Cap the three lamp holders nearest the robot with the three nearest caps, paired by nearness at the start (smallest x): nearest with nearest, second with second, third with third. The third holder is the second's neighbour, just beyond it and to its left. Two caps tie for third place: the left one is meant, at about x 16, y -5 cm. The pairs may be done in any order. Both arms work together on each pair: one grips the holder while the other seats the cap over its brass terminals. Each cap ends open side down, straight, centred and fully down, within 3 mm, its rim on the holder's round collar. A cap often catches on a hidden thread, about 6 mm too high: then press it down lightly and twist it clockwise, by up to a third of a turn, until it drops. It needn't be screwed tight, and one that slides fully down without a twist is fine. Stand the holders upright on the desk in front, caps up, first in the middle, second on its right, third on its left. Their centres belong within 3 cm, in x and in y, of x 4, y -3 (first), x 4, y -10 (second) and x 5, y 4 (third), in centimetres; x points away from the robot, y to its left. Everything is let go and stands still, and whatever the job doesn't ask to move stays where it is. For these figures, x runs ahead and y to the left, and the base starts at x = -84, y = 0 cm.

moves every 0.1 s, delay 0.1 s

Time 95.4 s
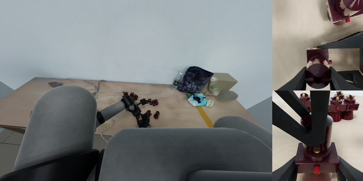C546 R502667336449518584585501552047e559610232 L503657336530594516548500412028e432585274

L501505500
L500500500
L500500500
hold
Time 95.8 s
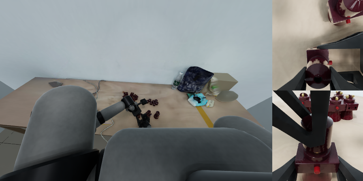C546 R502667336449518584585501552047e559611232 L503657336531594516548500412028e432585275

hold
L500500500500502500500
L500500500500504500500
L500500498500510500500
L499500499500515500500
L499499499499518500500
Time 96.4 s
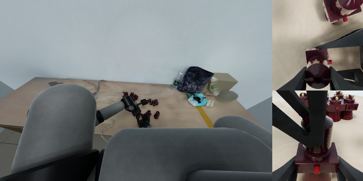C546 R502667336449518584585501552047e559611232 L503657336532594513536500407028e430581277

L499498500499518500500
L499498500500519500500
L500498500500519500500
L500499500500519500500
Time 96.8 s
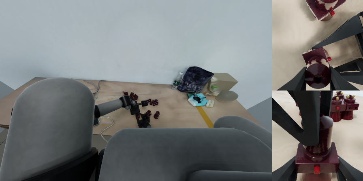C546 R502667336449518584585501552047e559610232 L503657336535594504511500401028e428573282

L500499500500519500500
L500499500500519500500
L500499500500519500500
L501499500500519500500
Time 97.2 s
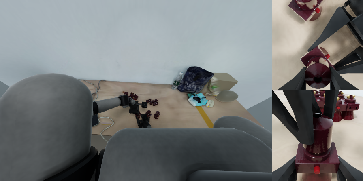C546 R502667336448518584585501552047e559610232 L503657335534594494484500401028e428568285

L502499500500519500500
R502500501 L503499500500519500500
L504500500500519500500
L504501499500519500500
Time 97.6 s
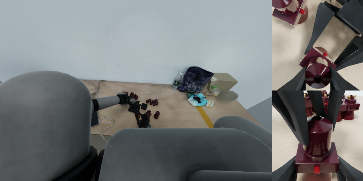C546 R502667335448518584585501552047e559610232 L503658335531594485458500409028e430566288

L504501499500519500500
L504500499500519499500
L504499500500519499500
L504498500500519499500
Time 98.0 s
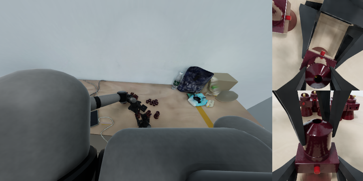C546 R502667336448518584585501552047e559610232 L503658335527594478435500424028e433566291

L505499500500519500500
L505499500500519500500
L505499500500519499500
L504498500500519499500
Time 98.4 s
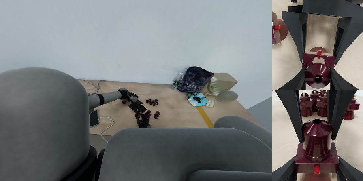C546 R502667336448518584585501552047e559610232 L502658335519594472417500444028e438566294

L504498500500519499500
L505499500500519499500
L505499500499519500500
L505500500500518500500
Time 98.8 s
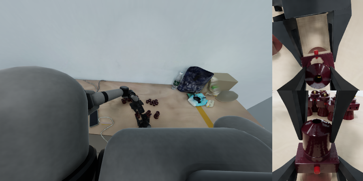C546 R502667336448518584585501552047e559610232 L502658335511594467405500468028e444567298

L505500500500518499500
L504501499500519499500
L505500500500519499500
L505499500500517500500
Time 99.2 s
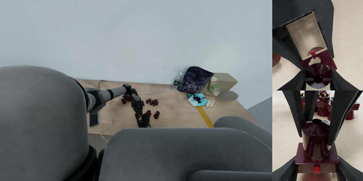C546 R502667336448518584585501552047e559610232 L502658335502594466400500496028e452567301

L505499500500515500500
L505498500500511499500
L504499499499507499500
L504499500499503499500
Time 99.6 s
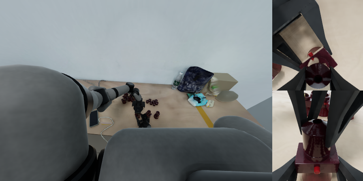C546 R502667336448518584585501552047e559610232 L502658335495594466401500512028e457567303

L504500499
L504500500
L504500499
L500500500500500500500
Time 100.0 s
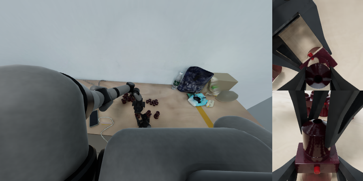C546 R502667336448518584585501552047e559610232 L502658335495594466401500514028e459567304

hold
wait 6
L500500500500500500518
L500500500500500500518
L500500500500500500512
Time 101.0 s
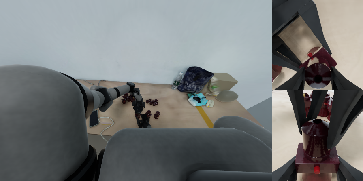C546 R502667336448518584585501552047e559610232 L502659335494594466401499514043e459567304

hold
hold
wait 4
R500499500500500500515 L500494500
R500499500500500500515 L501490500
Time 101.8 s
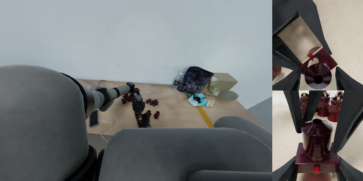C546 R502667336448518584585501552050e559610232 L503658335495594465401500513044e458566304

R500500500500500500511 L499479500
L495469504501499501500
R503498496 L489469506502495501500
R505496493 L484476506502491502500
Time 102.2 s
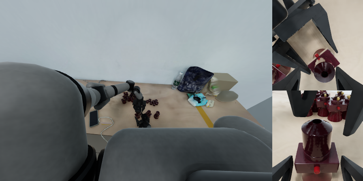C546 R502667336448517584585501552061e560610231 L504649334498594465401502511044e453562303

R510493483 L477482502500487503500
R514494475 L475484501500486502500
R511499479 L481489502501491502500
R508495485 L484491501500491501500
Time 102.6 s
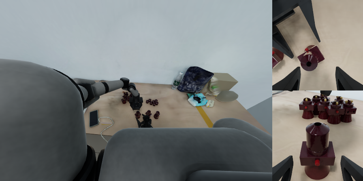C546 R505664329447517583584500554061e564609226 L495644335501594465400499494044e443556301

R508488490 L488490499500490500500
R508484492 L489488500500491500500
R507491490e516493494 L486490502500492501500
R505493491e515494497 L487490501500491501500
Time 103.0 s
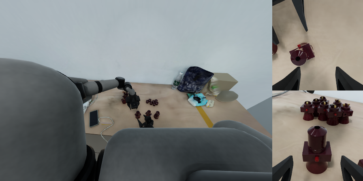C546 R508659326448517584585500553061e569607222 L492641335506593465402500482044e437553299

R504492493 L487488499500489500500
R504494498 L488490500501491501500
R503498499 L489493501501494501500
R502501499 L496495500
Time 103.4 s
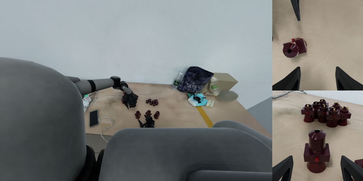C546 R508656325447516583584500553061e572605221 L488639335509594466404499471044e433550296

R502502499 L500496500
R502501499 L500497500
R502501499 L500497500
R501501499 L501497499
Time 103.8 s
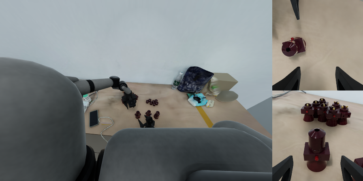C546 R509657325448517584585500553061e572605221 L488638335510594466404500470044e432549296

L500497499
L500497500
hold
hold
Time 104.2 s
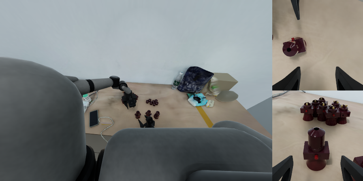C546 R509657325448517584585500553061e572605221 L488638335510594467405500470044e432549296

hold
hold
hold
hold
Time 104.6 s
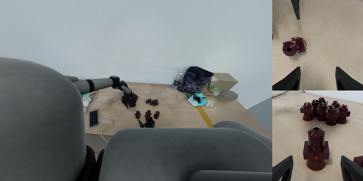C546 R509657325448517584585500553061e572605221 L488638335510594467405500470044e432548296

hold
hold
hold
hold
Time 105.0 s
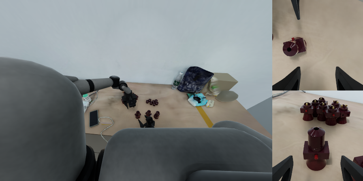C546 R509657325448517584585500553061e572605221 L488638335510594467405500470044e432548296

hold
hold
hold
hold
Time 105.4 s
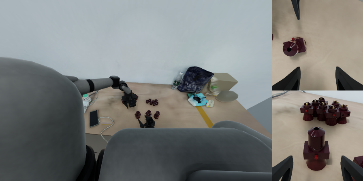C546 R509657325448517584585500553061e572605221 L488638335510594467405500470044e432548296

done
